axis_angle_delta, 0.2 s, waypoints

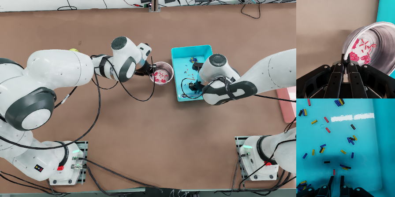R 338 -231 29, -2 1 -100, -11 -99 -1, 16. L 418 47 113, 2 -35 -94, 6 -93 35, 6. Camera -20 55 1069, 30 1 -96, -3 -100 -2

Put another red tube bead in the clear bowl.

right position: 1.0 0.7 -1.2; rotation: -0.57 -0.81 0.10 1.2; gripper: 1.6
left position: 0.0 0.0 0.0; rotation: -0.98 0.08 0.19 0.1; gripper: 0.0
